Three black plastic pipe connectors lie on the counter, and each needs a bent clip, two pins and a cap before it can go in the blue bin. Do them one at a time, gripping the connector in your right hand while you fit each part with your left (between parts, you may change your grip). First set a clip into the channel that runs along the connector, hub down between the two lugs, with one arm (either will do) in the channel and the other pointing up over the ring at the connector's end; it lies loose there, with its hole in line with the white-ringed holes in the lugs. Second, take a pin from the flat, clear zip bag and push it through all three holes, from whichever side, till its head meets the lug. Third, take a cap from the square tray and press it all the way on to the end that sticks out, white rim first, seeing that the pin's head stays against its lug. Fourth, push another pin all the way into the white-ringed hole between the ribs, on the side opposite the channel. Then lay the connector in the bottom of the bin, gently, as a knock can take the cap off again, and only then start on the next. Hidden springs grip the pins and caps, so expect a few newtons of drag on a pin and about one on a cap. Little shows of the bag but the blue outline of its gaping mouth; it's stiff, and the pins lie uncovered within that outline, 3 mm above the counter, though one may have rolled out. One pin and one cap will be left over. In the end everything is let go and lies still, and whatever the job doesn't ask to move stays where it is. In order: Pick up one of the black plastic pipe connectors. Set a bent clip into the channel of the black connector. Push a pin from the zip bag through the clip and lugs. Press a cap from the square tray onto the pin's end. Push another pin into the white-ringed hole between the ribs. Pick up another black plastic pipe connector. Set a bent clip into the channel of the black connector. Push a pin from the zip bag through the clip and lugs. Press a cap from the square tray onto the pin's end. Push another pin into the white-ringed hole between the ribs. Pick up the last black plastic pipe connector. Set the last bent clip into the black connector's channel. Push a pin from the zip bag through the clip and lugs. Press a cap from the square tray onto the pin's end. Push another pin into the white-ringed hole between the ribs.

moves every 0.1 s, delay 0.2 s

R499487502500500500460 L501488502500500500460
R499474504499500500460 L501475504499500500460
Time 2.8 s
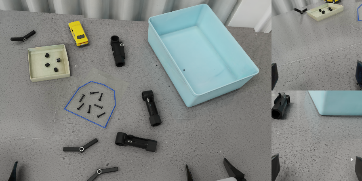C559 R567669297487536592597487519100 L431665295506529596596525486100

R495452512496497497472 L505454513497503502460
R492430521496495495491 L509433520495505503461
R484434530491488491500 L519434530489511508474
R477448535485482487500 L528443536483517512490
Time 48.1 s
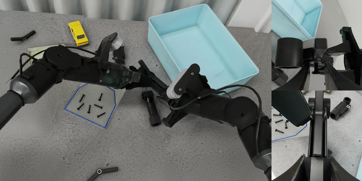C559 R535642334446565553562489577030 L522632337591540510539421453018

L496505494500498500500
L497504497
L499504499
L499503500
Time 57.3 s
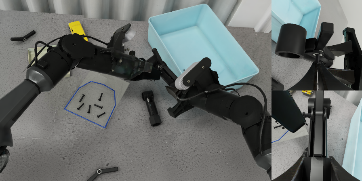C559 R541639340452562563572487568030 L529630342591541505539420454000

R480509481496488498490 L500493511503495497500
R481509481496488498490 L500492511503495497500
R481509481496488498490 L500493511503495498500
R481509481496488498490 L500493511503495498500
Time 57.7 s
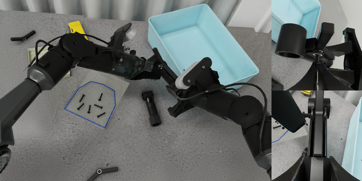C559 R541639340453562563573487567030 L529630342591542505539420454000

R481509482496488498490 L500492511503495497500
R481509481496488498490 L500492511503495497500
R481509481496488498490 L500490512503495498500
R480509481496488498490 L500488512503495498500
R480509481495488498490 L500485513503495497500
R480509481495487498490 L500483513503495497500
R480510481495487498490 L501483514503494497500
R480511480495487498490 L503484515503494497500
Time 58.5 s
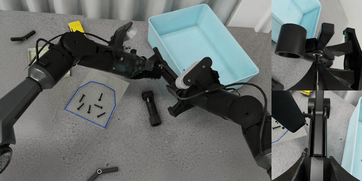C559 R541639340453561564573487567030 L529630342591542504539420454000

R480512479495487498490 L503486515503494496500
R480512479495487498490 L504486516504494496500
R479513479495486498490 L503487515504493496500
R478513478494486497490 L502487514504493496500
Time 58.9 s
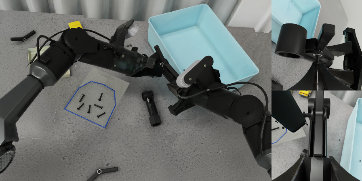C559 R542638341453561564574486566030 L530629343590543503539420454000

R479513479494487498490 L501488513503493496500
R481513480494488498490 L500488513503493496500
R481512480495488498490 L500488513503494496500
R481512480495488498490 L500488513503494496500
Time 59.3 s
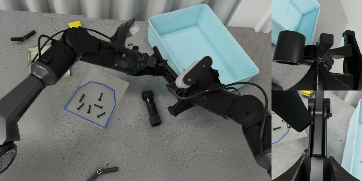C559 R541638340452561564572486567030 L530629344590542503539420454000

R481513480494488498490 L500488512503494496500
R481513480494488498490 L500488512503493496500
R481513480494488498490 L500488512503493497500
R481513480494488498490 L496490509503494497524
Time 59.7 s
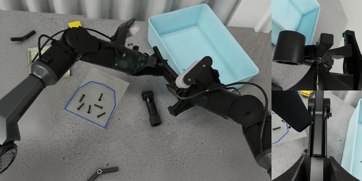C559 R541638340452561564573486567030 L530629344591542503539420454000

R480512480494488498490 L492492505503494496524
R480512480494488498490 L484496498504494497517
R484511482495489498490 L477500494504494497500
R486509485496491499490 L467504485504494498500
R490507489498494499490 L460508479504494498500
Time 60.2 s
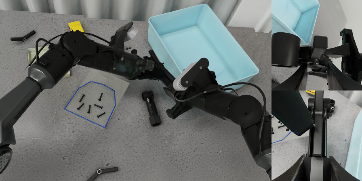C559 R539639338450563560569488571030 L529630341591542503538420455024

R500507504502498495490 L447508491509495503500
R509508517506502491490 L438505505514497507500
R518508535514505483490 L433505524517497513500
R524508550520506477490 L431509532517498518500
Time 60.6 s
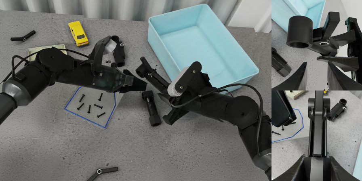C559 R536640336448564556564486576030 L516633336590542510542422453024

R525503558526505473490 L432514534516499521500
R523497560529504471490 L432515534515499522500
R515489557532502471490 L432520535513498524500
R508482554534500471490 L432525536511497525500
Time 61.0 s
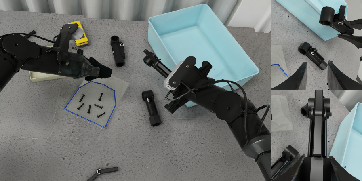C559 R542644350465562570561458567030 L494635346581555522556440443024

R497476548536496473490 L432529538510497527500
R489471544538493474490 L432530539510497528500
R476468536540490476490 L434533540509497529500
R466465529541487478490 L435535540508497530500
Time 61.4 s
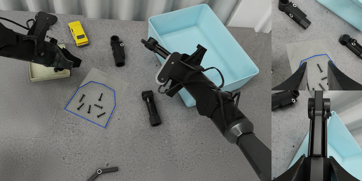C559 R544644366479546586542425551030 L473641357564570530569464438024

R455465517541483481490 L443540536506497527500
R447465507541480484490 L450542532505498523500
R443468495539478487490 L463541525504498517500
R442472486537477490490 L472538519504499513500
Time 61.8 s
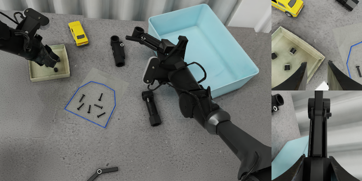C559 R535641376474521594518405526030 L456653367542584534577487437024

R448475479532478494490 L480530513503499509500
R454477475528480497490 L484524508502499507500
R463478475523483499490 L487514505502499505500
R471479476519486501490 L488506504503499505500
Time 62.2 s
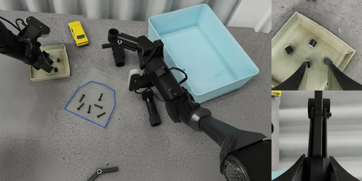C559 R519640376454498589504400500030 L450665372534588534577495437024

R481478481515490502490 L489502504503499504500
R489478484511493503490 L489500504503499504500
R493478487509495503490 L489500503503499504500
R495478488509495503490 L489500503503499504500
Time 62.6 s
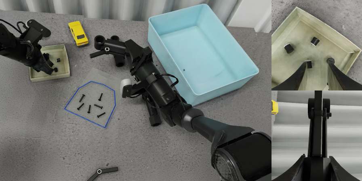C559 R511640372445489583503401489030 L450668372533588534577495437024

R495478488509495503490 L489500503503499504500
R495478488509496503490 L489500503503499504500
R496478489508496503490 L489500503503499504500
R496478489508496503490 L490499503503499504500
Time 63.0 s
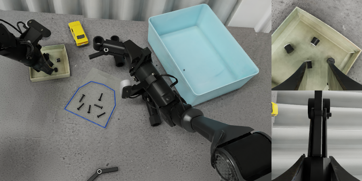C559 R510640372444489582503401488030 L450668372533588534577495437024

R497478489508496503490 L493498502502500503500
R497478489508496503490 L496497501
R497478489508496503490 L498496500
R497478489508497504490 L498496500
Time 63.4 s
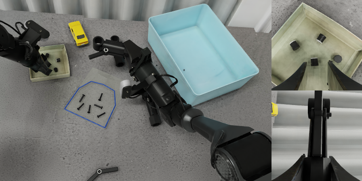C559 R510640372444489582502401488030 L448669373530588535578498437024

R497478490508497504490 L499496500
R497478490508497504490 L499496500
R497478489508497504490 L498496500
R497478489508497504490 L498496500
R497478489508497503490 L499496500
R497478489508496503490 L499496500
R497478490508496503490 L499496500
R497478490508497504490 L499496500
R497478490508497504490 L499496500
R497478490508497504490 L499496500
R497478490508497504490 L499496500
R497478490508497504490 L499497500
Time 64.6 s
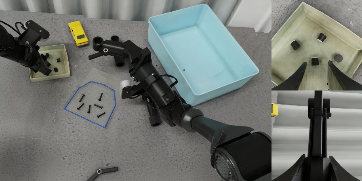C559 R510640372443489582502401488030 L447669373530589535578499437024

R497478489508497504490 L500498500
R497478489508496504490
R497480490507497503490
R498481491507497503490
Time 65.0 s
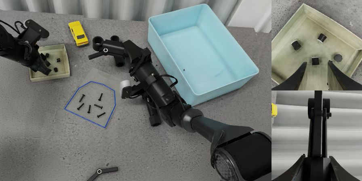C559 R510639371443488581503401487030 L447668373530588536578499437024

R498481492506497503490
R498481492506497503490
R498482491506497502490
R498482492506497502490
R498482492506497503490 L500508503500498500500
R499482492506498503490 L502522507500495500500
R498481492506498503490 L502529508500493500500
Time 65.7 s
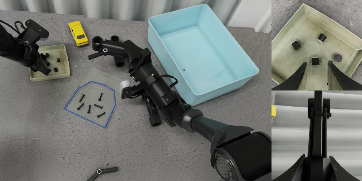C559 R510639371443487581503401487030 L447668373530588536578500437024

R498482492506498503490 L502526506499495499500
R499481492506498503490 L503519502498497499500
R499481492506498503490 L504511501
R499482492506498503490 L504507501
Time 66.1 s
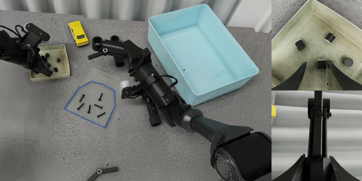C559 R510639371443487581503401487030 L446674375527588539581501441024

R499482492506498503490 L504507500
R499482492506498503490 L504507500
R499482492506498503490 L504507501
R499482492506498503490 L504506500
R499483493506498502490 L504506500
R498486495504498501490 L504507500
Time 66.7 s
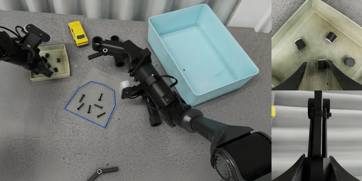C559 R510639371443486581504401486030 L446674375527588539581501441024

R499492497 L504507500
R499497498 L504507500
R499498499 L504507500
R500498499 L504507500
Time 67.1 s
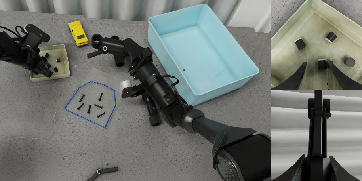C559 R510635370442482579506402482030 L446674375527588539581501441024

R500498499 L504506500
R500498499 L503505500
R500498499 L502502500
hold
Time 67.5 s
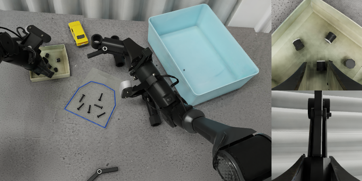C559 R510635369442482579506402482030 L447675375527588538581500442024

hold
hold
hold
hold
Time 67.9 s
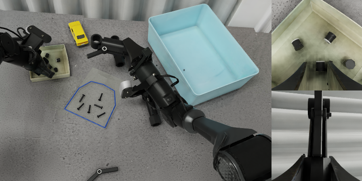C559 R509634369441482579506402482030 L447676375527588538581500442024

L501500500500500500476
L500500500500500500476
L500500500500500500489
L500500500500500500492
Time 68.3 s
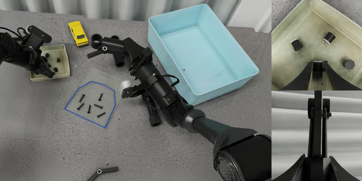C559 R509634369441482579506402482030 L447676375527588538581500442011

L500500500500500500492
L500500500500500500492
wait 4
L501487501500499499492
L502475501500498498492
L505454499497491492492
L508438496495484487492
